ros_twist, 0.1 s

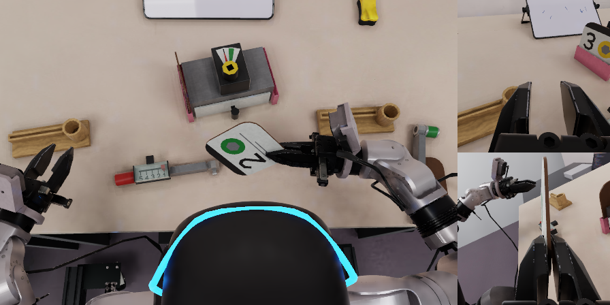R 226 -61 142, 14 99 -1, 92 -13 -38, 3. L 245 280 130, 92 -32 -21, -32 -95 2, 25. Camera 62 15 671, 30 -1 -95, -4 -100 0

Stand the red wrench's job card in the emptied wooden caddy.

right_twist: {linear: {x: 0.000, y: 0.000, z: 0.000}, angular: {x: 0.00, y: 0.00, z: 0.00}}
right_gripper: {position: 0.000}
left_twist: {linear: {x: 0.000, y: 0.000, z: 0.000}, angular: {x: 0.00, y: 0.00, z: 0.00}}
left_gripper: {position: 0.026}
